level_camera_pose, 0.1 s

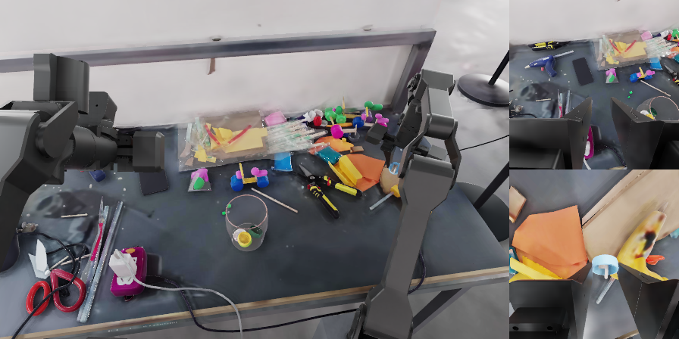R 369 637 583, -4 100 -7, 81 -1 -58, 26. L -233 404 398, 2 76 66, 100 -1 -2, 22. Camera 699, 0 74 67, 100 0 0
R592659396496600493581499442026 L442601350502576566600499498022

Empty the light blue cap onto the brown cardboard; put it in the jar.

R595659398498600496581499441020 L442601350502575566600500498022
